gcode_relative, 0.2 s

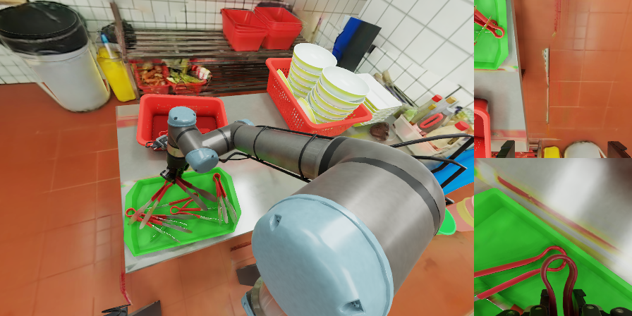R 437 11 75, -11 16 -98, 54 -82 -20, 25. L 373 362 435, 47 0 -88, -1 100 -1, 87. Camera 82 0 776, 47 -31 -83, -32 -93 17

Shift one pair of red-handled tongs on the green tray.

T1 G91 G1 X-3.1 Y-15.2 Z6.0 A-7.2 B-2.5 C10.4 S0.0
T2 G91 G1 X0.0 Y0.0 Z0.0 A0.0 B0.0 C0.0 S87.4
